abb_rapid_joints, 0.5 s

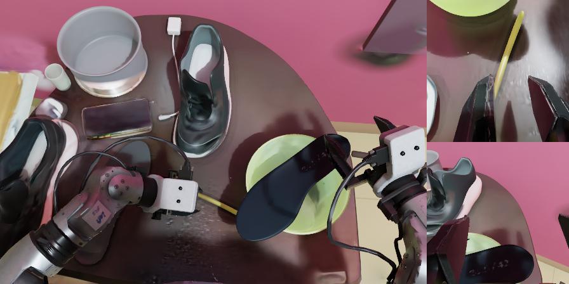R joints -15 -27 -35 -42 19 70 40, 313 -216 213, 89 33 -31, 36 -93 1, 79. L joints -36 53 -41 -13 -11 19 -54, 237 32 64, 2 -72 -70, -98 13 -15, 30. Camera 102 0 729, 35 0 -94, 0 -100 0
T_ROB_R: MoveAbsJ [-14.5,-26.8,-35.1,-41.7,19.1,70.2,40.1], vmax, fine, tool0;
T_ROB_R: g_MoveTo 78.8;
T_ROB_L: MoveAbsJ [-36.0,52.7,-41.1,-13.1,-10.8,19.2,-53.9], vmax, fine, tool0;
T_ROB_L: g_MoveTo 29.8;

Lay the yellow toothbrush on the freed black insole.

T_ROB_R: MoveAbsJ [-12.1,-28.9,-38.3,-39.2,23.0,67.9,40.5], vmax, fine, tool0;
T_ROB_R: g_MoveTo 79.8;
T_ROB_L: MoveAbsJ [-57.7,37.3,-55.0,7.1,-2.1,12.3,-71.0], vmax, fine, tool0;
T_ROB_L: g_MoveTo 30.0;
